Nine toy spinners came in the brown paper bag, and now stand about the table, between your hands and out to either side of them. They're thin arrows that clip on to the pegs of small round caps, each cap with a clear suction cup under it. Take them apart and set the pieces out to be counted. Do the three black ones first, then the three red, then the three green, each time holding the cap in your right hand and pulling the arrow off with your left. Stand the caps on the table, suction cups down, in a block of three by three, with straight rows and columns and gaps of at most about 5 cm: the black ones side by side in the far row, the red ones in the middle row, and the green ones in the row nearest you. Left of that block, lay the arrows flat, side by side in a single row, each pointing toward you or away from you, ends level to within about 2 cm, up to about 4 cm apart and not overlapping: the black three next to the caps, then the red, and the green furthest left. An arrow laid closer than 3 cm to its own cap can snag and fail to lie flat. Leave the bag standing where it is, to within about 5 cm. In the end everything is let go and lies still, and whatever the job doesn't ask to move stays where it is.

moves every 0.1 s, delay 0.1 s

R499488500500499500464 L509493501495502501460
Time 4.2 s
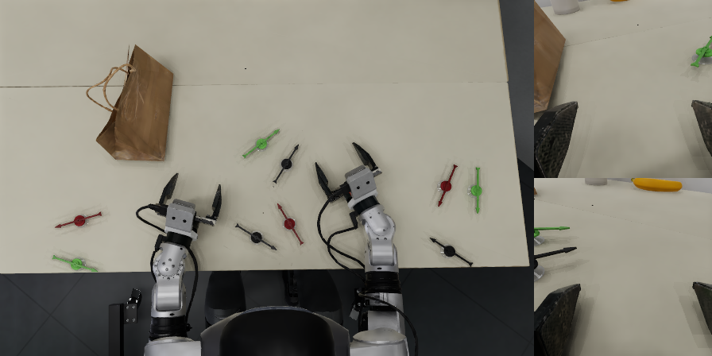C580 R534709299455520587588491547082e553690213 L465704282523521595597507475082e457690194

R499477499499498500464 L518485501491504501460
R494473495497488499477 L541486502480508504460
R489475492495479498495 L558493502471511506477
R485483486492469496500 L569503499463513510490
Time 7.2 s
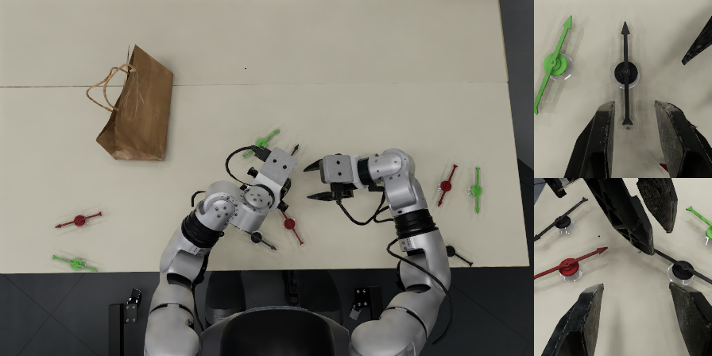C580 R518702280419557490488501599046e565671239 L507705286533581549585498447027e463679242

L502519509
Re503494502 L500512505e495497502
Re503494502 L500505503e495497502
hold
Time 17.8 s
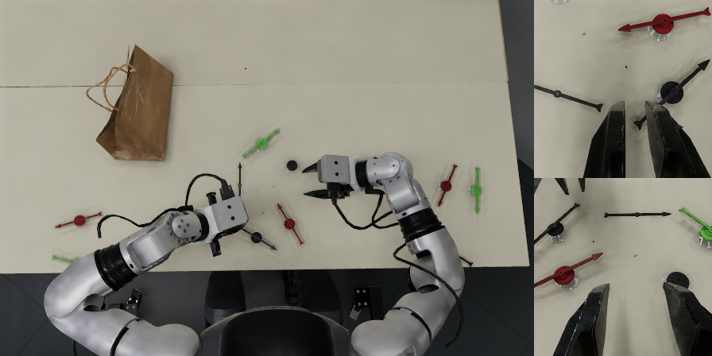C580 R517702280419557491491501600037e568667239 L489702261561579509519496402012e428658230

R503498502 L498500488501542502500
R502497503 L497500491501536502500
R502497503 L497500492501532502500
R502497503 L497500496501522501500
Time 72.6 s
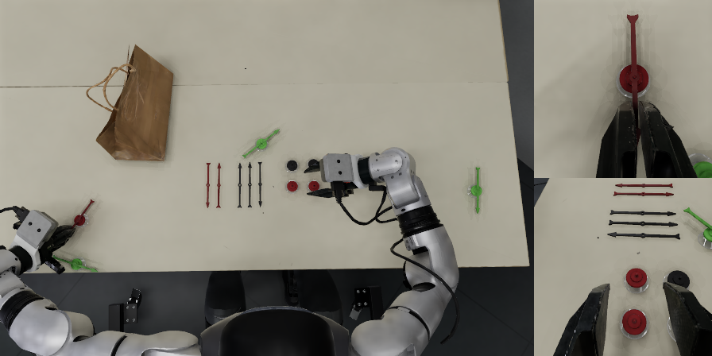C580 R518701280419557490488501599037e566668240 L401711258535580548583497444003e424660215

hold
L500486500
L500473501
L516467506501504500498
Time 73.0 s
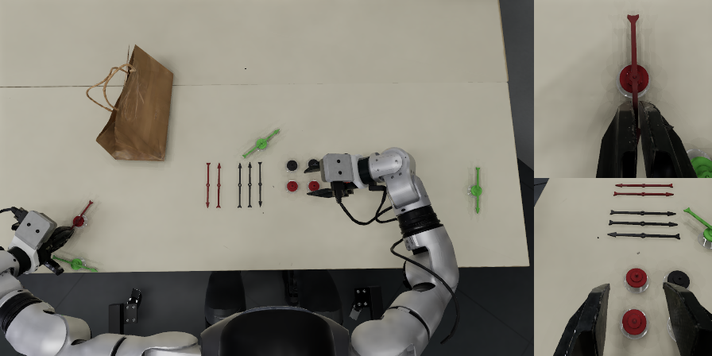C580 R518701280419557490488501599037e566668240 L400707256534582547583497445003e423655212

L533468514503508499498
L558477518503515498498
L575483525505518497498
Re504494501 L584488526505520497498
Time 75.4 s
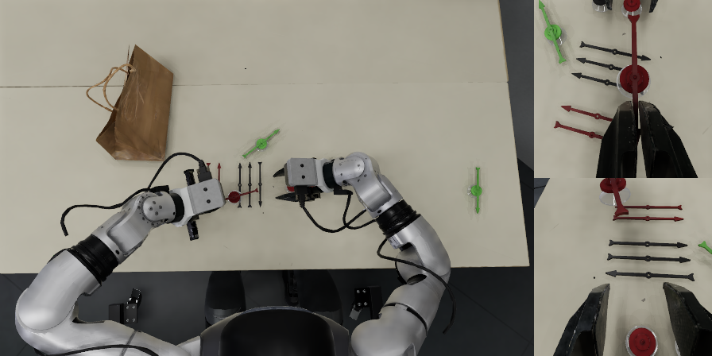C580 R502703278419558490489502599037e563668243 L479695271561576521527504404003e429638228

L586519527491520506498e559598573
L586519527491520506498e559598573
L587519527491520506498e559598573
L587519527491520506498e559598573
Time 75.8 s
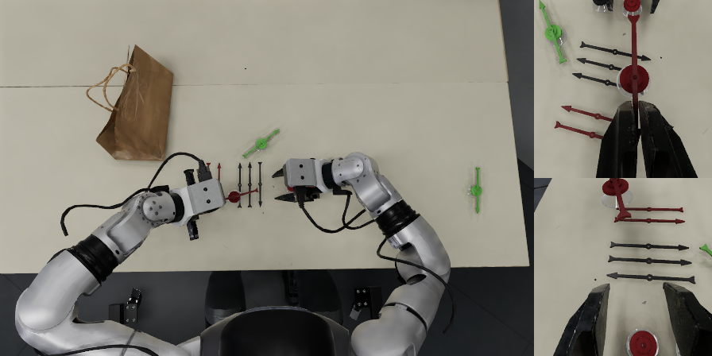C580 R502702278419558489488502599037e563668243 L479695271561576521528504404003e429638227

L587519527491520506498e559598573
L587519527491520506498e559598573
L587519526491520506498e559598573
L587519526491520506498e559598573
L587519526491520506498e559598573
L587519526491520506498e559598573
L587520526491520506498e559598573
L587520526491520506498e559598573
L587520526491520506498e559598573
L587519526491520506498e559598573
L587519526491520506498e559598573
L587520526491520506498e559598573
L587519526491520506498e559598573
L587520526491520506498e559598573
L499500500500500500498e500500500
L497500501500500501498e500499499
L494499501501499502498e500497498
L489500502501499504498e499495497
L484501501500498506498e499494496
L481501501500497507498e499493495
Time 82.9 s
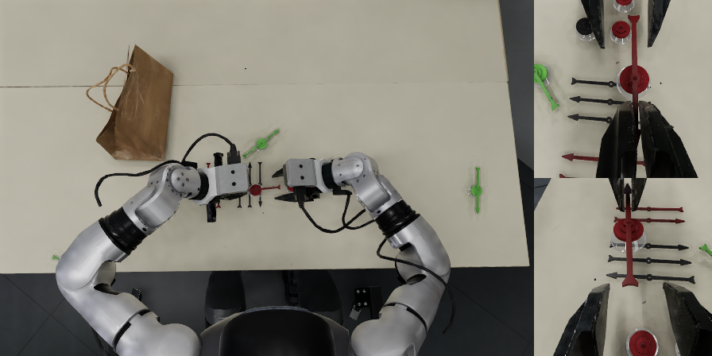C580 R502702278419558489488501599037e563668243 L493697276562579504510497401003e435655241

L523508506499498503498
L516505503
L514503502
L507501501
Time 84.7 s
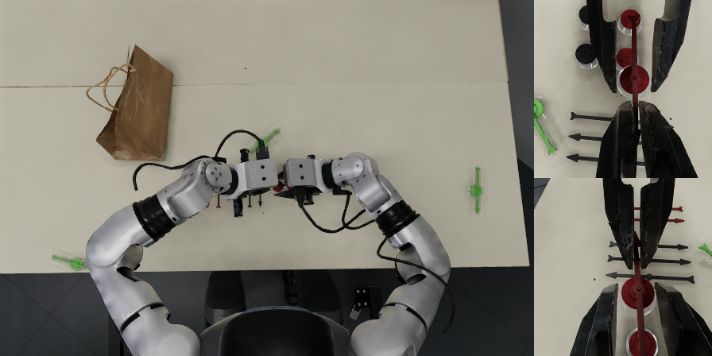C580 R502702278419558490488502599024e563668243 L501699278559581504511497401003e442657247

L500481500501500497498
R509499501 L492476499501500494498
R518499502 L484475499501501492498
R525498503500507500490 L478485497500497493498
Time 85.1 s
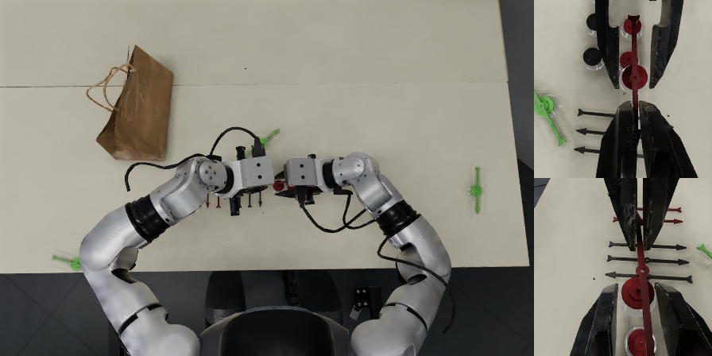C580 R504702279419558490488501599024e565668242 L497693279562578506513498401003e439655244

R528499502500513501490 L478493496500494493498
R527499501500522501490 L485501496500485495498
R523498502501527501490 L491505499501478497498
R523498503501532501490 L493508497500469499498
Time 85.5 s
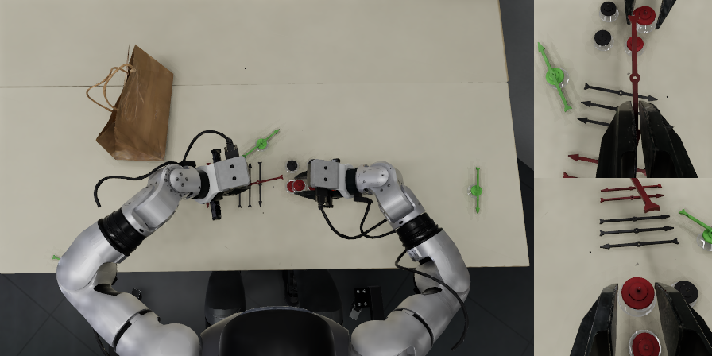C580 R515703279420559508511502599024e571667234 L491694278564575517528497404003e433656238

R523497504501533501490 L489509498500463500498
R524496504501534501490 L487509497499460500498
R525496504501534501490 L488508497500459500498
R524497504501533501490 L486509497499457500498
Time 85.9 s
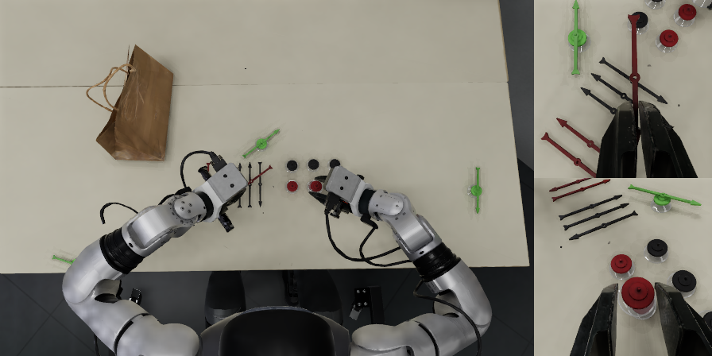C580 R524704280430559540550502587024e577666223 L487698278549575545569499427003e433665233

R524498504502531501490 L486510496499457500498
R522498503502527500490 L486510496499458500498
R520499502501524500490 L487511495499460500498
R515505502500519500490 L488513493498466500498
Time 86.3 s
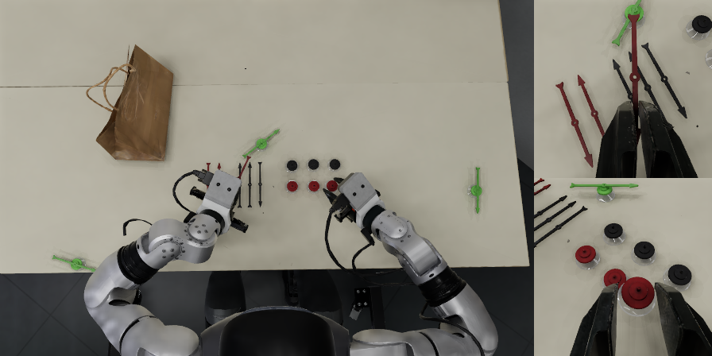C580 R532704281447558562576500565024e578668216 L483701278520574564595500470003e437674230

R512512502500516500490 L489513494498470500498
R507520502500510500490e491517492 L492520496498479500498
R504525502499505499490 L494527498498485500498
R504524500499502498490 L495527498498492501498
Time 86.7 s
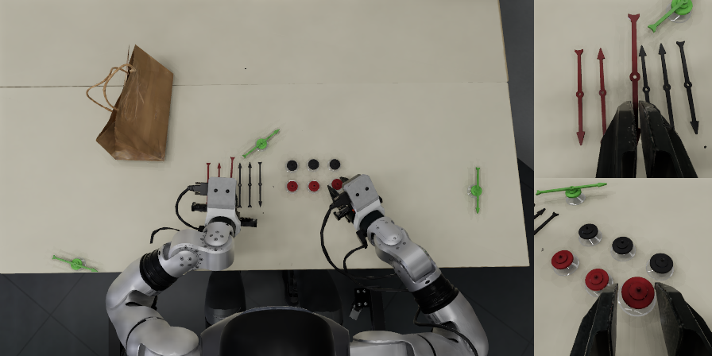C580 R534708283456557570585501553024e576671213 L480706277501576565600499499003e442681227

R503520498 L499522499
R501511498 L500514498
R500509497 L501509496
R500505497 L502504495
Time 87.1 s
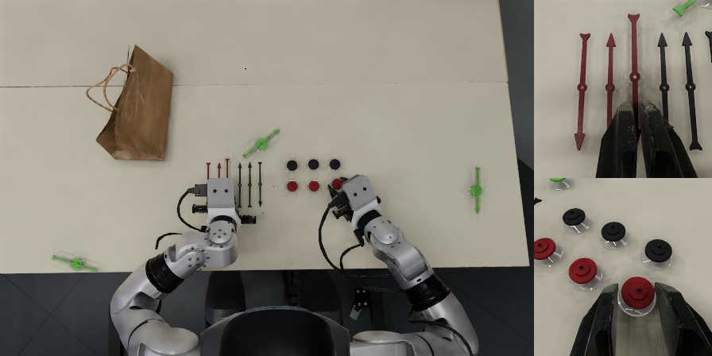C580 R534712283457558570585500552024e575674213 L479711278499576565600500502003e443682225

R500504497 L503504495
R500503497 L503504495
R500503497 L503503495
R500503497 L501502496
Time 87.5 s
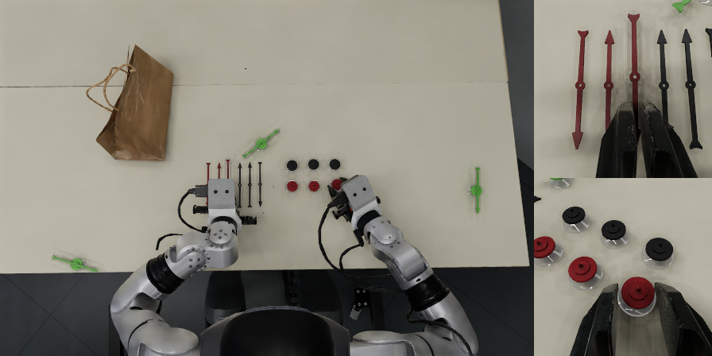C580 R534712283457558569585500552024e574674213 L479712277499576565600500502003e443683225

R501503498 L501501498
R501502499
hold
hold
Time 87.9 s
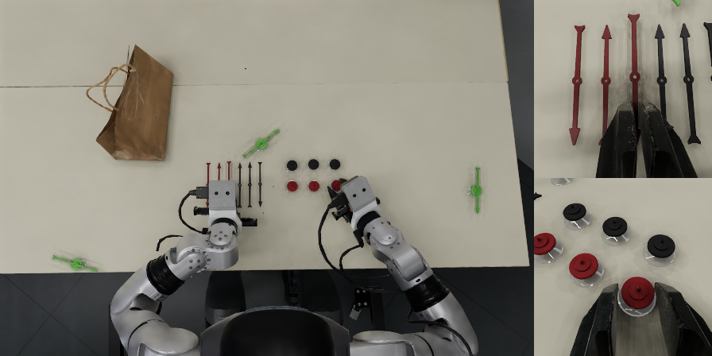C580 R534713283457558569585500553024e574674213 L479712276500577564600499501003e443683224

hold
R500500500500500500515 L500500500500500500514
R500500500500500500515 L500500500500500500510
R500500500500500500512 L500500500500500500506
hold
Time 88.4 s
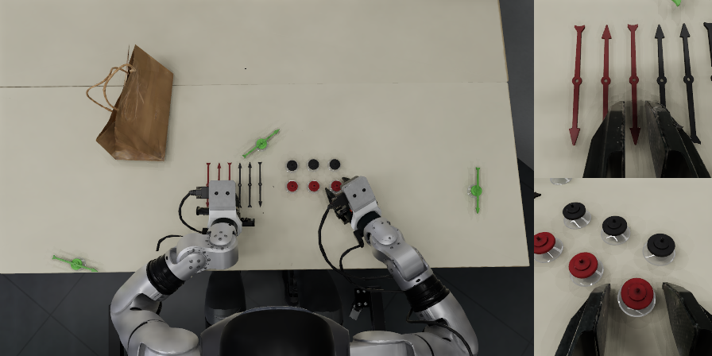C580 R534713283457558569585500553037e575674213 L479712276499577564600499501013e443683224

hold
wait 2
R501489497 L500489497502501500500
R503479495 L500478495503501500500
R497473495500491501500 L505474502504510500500
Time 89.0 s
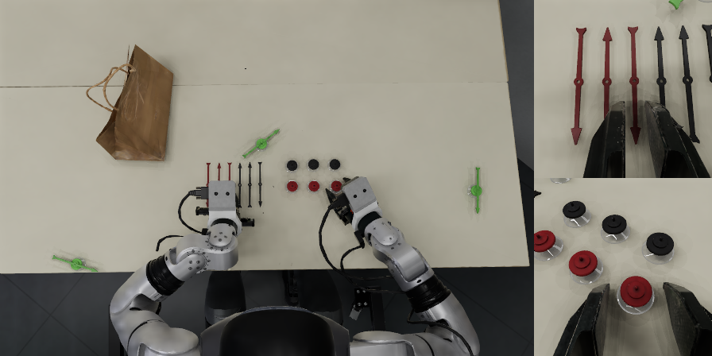C580 R535711282457559568585500553037e576672213 L479709276499575566600500501012e442681226

R491475497500483501500 L510475512505518499500
R484482498500471501500 L514483525501529500500
R479487500500464502500 L519489532495536500500
R479494500500460500500 L518495536491539503500
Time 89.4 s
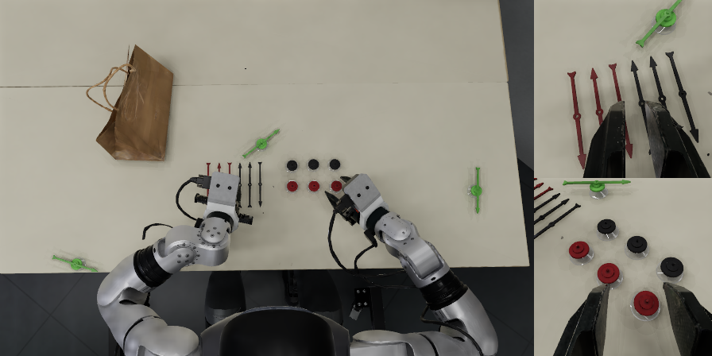C580 R530703281438558553565501576037e578667218 L484701284520572566596501470012e440674233

R480498498499459500500 L517500534489540504500
R482500497499460499500 L511505529491534506500
R482500498499460499500 L505507527493528506500
R486501498499465499500 L503508519495520504500
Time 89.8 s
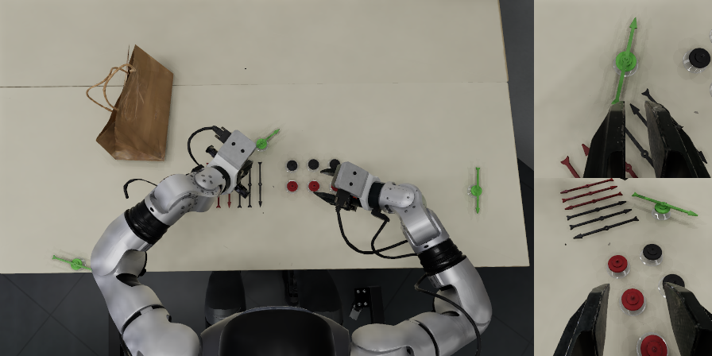C580 R522701281419556517521500598037e575666229 L491701294543579543573498432012e442662245

R489502498499470499500 L501507516498514503500
R494503498499480499500 L500503510500507501500
R495502500500486499500 L501499507
R498500501500493499500 L501495505
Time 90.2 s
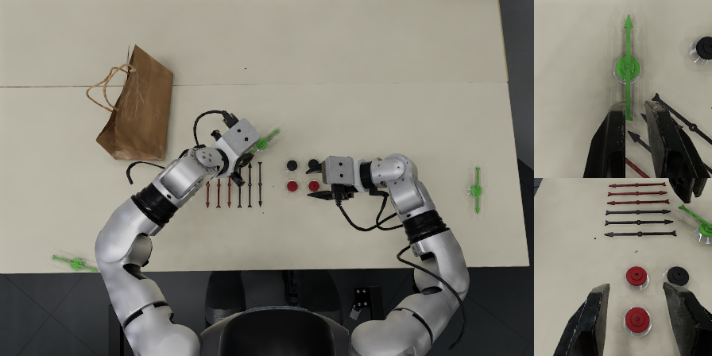C580 R518702279419558492491502600037e569667238 L491704297545582535564497423012e445658248

R498497503501497500500 L501493505
R499496503 L501493505
R498495504 L501493505
R498495504 L501494505
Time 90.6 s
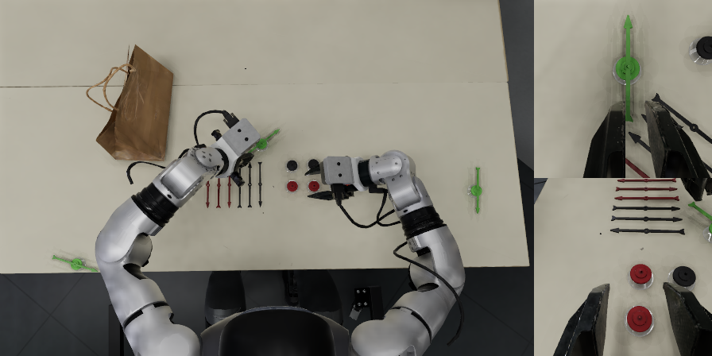C580 R518703279419558490489502599037e568667239 L491704297546582535564497423012e445658248

R498495504 L501495504
R498496503 L501497502
R499497502 L501498501
R499498501
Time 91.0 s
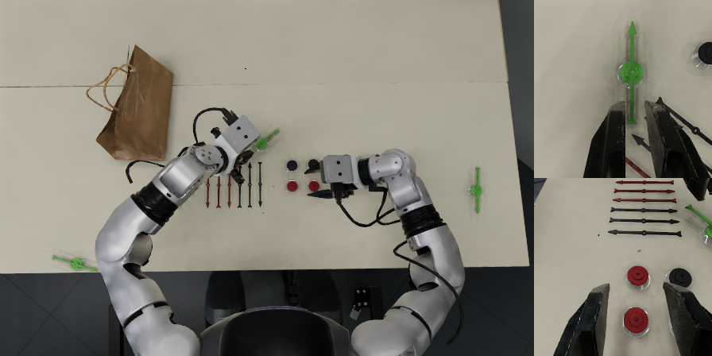C580 R518702280419558490489501599037e568666240 L491703298546581537565498424012e445658249

R499498501
hold
hold
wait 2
L503509502500501500514
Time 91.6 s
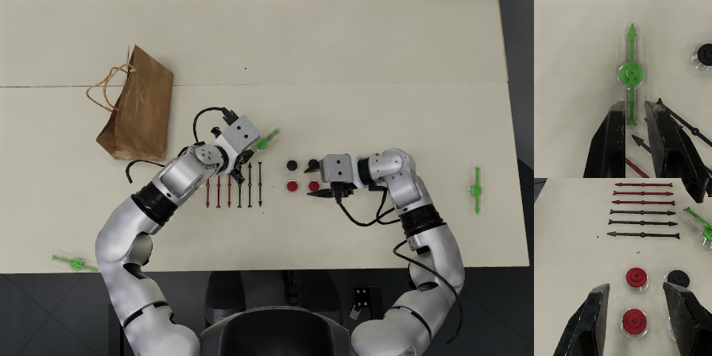C580 R518701280419558490489501599037e567666240 L491703298546581537565498424012e446658249

L506518505500501500514
L505522506500502500508
L501522504
L498515502
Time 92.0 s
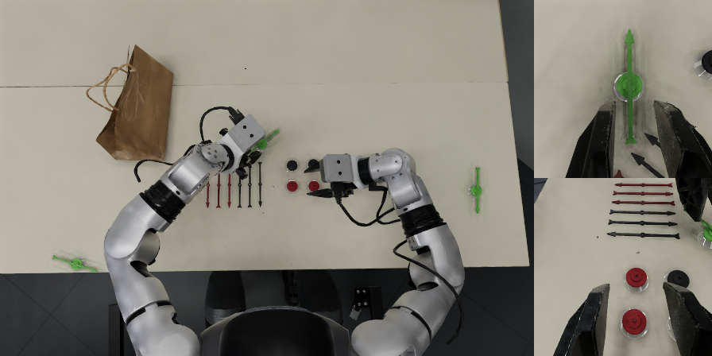C580 R518701280419558490489501599037e567666240 L493707301548580536563498422025e448660249

L499509500
L497506499
L498505498
L498505498
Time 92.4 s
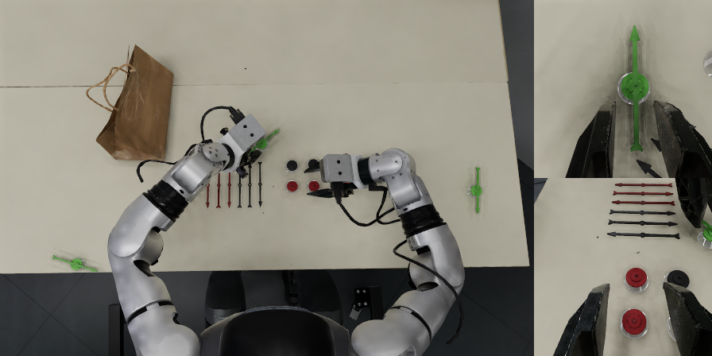C580 R518701280419558490489501599037e567666240 L494709301548580536563498422025e449661250

L498505498
L498504498
L499502499
hold
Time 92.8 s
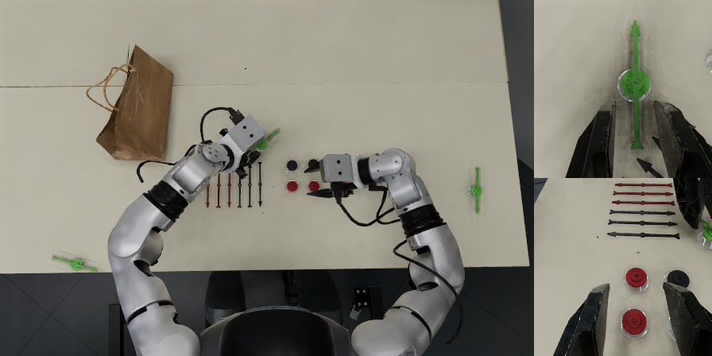C580 R518701280419558490489501599037e567666240 L493710301547581536563498422025e449661250

hold
hold
L500500500500500500474
L500500500500500500474
L500500500500500500488
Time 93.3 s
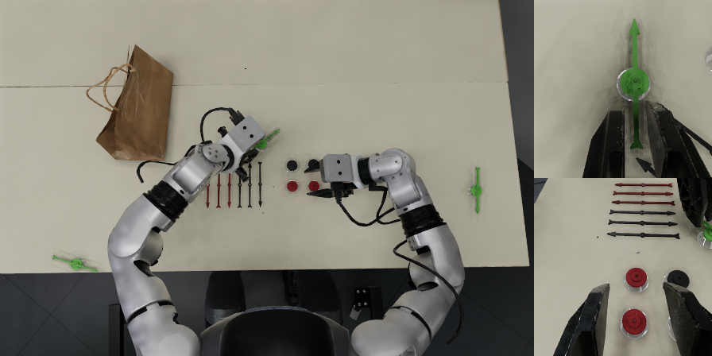C580 R518701280419558490489501599037e567666240 L493710301547581536563498422003e449661250

hold
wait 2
L500488500
L500476499
L504470489500508500498
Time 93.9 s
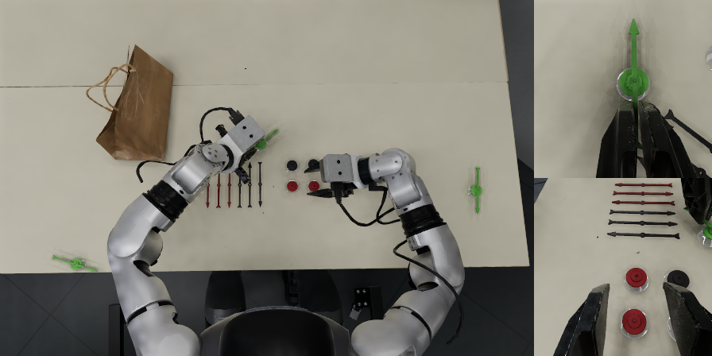C580 R518701280419558490489501599037e567666240 L492707300546581536563498422003e447659249

L509470479500515499498
L513479464499526499498
L517486453499533500498
L517493454500533500498
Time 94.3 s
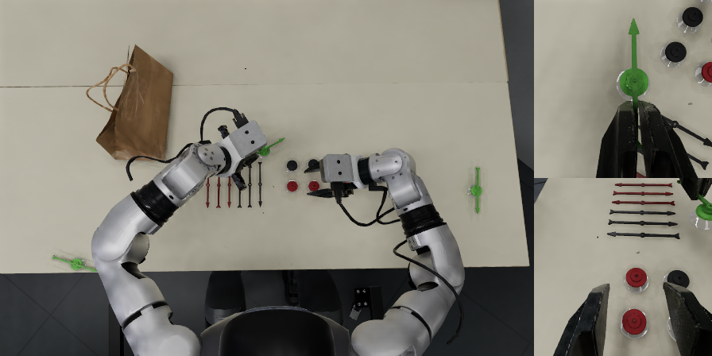C580 R518701280419558490489501599037e567666240 L496699290555581522542496409003e444655249

L515497459501530500498
L511501471501522500498
Re502494502 L507503480501515500498
R490501499e500495504 L504502491501508499498
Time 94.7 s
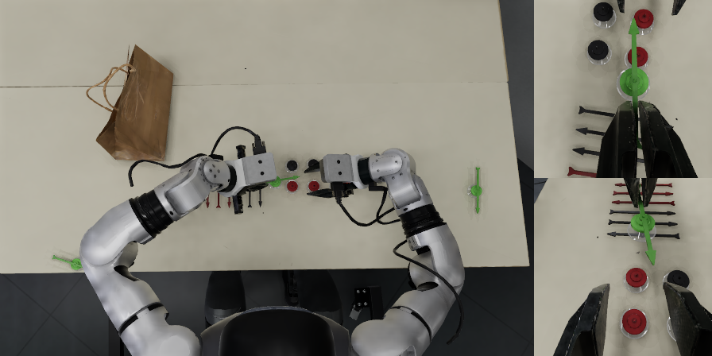C580 R518701280419557490488501599037e567666240 L500699279559581505514497401003e441653248

R479503497 L502500497501503499498
R466503495
R459502495
R466502495
